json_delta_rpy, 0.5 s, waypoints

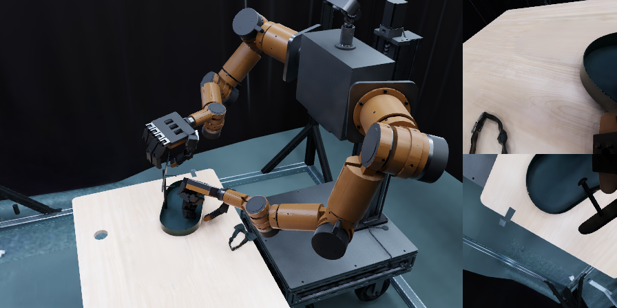R 551 -148 171, 17 -1 -99, -97 18 -17, 40, tips -96 -76 147, -96 -116 153, -73 -133 148, -37 -90 42, -19 -109 35. L 475 24 23, 34 26 -90, 83 -54 16, 40, tips -97 77 147, -96 116 152, -73 134 148, -37 90 43, -18 109 35. Camera 787 1239 1165, -28 -77 -56, -94 34 0

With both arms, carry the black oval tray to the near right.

{"right": {"position": {"x": -20.3, "y": -26.7, "z": 61.9}, "rotation": {"roll": 0.2, "pitch": -0.1, "yaw": 0.0}, "grip": 0.34, "thumb": {"thumb_x": 0.6, "thumb_y": 2.5, "thumb_z": 2.4}, "index": {"index_x": -7.5, "index_y": -9.4, "index_z": 1.1}, "middle": {"middle_x": -7.2, "middle_y": -9.9, "middle_z": 1.8}, "ring": {"ring_x": -0.2, "ring_y": -0.2, "ring_z": 0.0}, "little": {"little_x": 0.0, "little_y": -0.1, "little_z": 0.3}}, "left": {"position": {"x": -33.5, "y": 15.4, "z": 62.7}, "rotation": {"roll": 0.1, "pitch": -0.5, "yaw": 0.0}, "grip": 0.33, "thumb": {"thumb_x": 0.2, "thumb_y": -2.6, "thumb_z": 2.5}, "index": {"index_x": -7.7, "index_y": 9.9, "index_z": 1.5}, "middle": {"middle_x": -7.4, "middle_y": 10.5, "middle_z": 2.3}, "ring": {"ring_x": -0.1, "ring_y": 0.1, "ring_z": -0.2}, "little": {"little_x": -0.4, "little_y": 0.3, "little_z": -0.8}}}
